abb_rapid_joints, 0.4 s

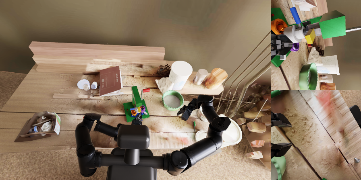R joints 98 -117 -74 -63 9 -58 54, 421 -408 100, -7 23 -97, 56 81 15, 42. L joints 121 153 66 -112 56 -10 80, 401 -48 131, 94 -28 -19, -31 -94 -14, 0. Camera -110 -7 1276, 56 0 -83, 4 -100 2
T_ROB_R: MoveAbsJ [97.9,-116.6,-74.3,-62.9,9.0,-58.2,54.4], vmax, fine, tool0;
T_ROB_R: g_MoveTo 41.6;
T_ROB_L: MoveAbsJ [121.5,153.4,65.8,-112.1,55.8,-10.1,80.2], vmax, fine, tool0;
T_ROB_L: g_MoveTo 0.0;

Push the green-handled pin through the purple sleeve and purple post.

T_ROB_R: MoveAbsJ [97.2,-114.6,-77.7,-59.4,33.3,-68.4,38.4], vmax, fine, tool0;
T_ROB_R: g_MoveTo 41.0;
T_ROB_L: MoveAbsJ [126.3,161.1,73.2,-103.0,55.4,-4.6,81.8], vmax, fine, tool0;
